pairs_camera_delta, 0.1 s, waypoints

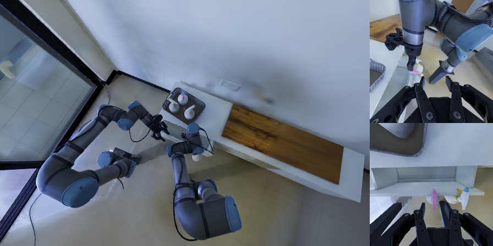R 33 148 1134, -5 37 93, 91 39 -11, 56. L -133 100 973, 61 69 39, -39 69 -62, 60. Camera 1640, 0 -26 -96

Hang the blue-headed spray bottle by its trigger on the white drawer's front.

R: position x=+0 y=+0 z=+0 rotation rx=-0.4 ry=-0.1 rz=+0.1 grip=-1 | L: position x=+27 y=-113 z=+10 rotation rx=+14.8 ry=+4.1 rz=+15.2 grip=-1
